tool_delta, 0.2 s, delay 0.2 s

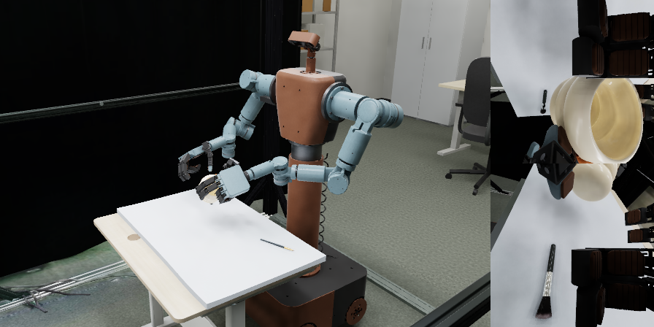R -198 737 1895, 46 76 -46, 88 -31 37, 92, tips -76 -60 117, -100 -163 117, -78 -179 112, -14 -81 60, 5 -92 53. L -122 723 1715, -28 60 75, -66 45 -60, 93, tips -71 63 114, -98 172 112, -72 181 110, -12 82 60, 8 92 53. Camera 884, 0 34 94, 100 0 0

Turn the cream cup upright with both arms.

R549501485521544485482t501497498i506512502m506512503r500500500l500500500 L488499531487541525471t499500500i500500500m500500500r500500501l500500500
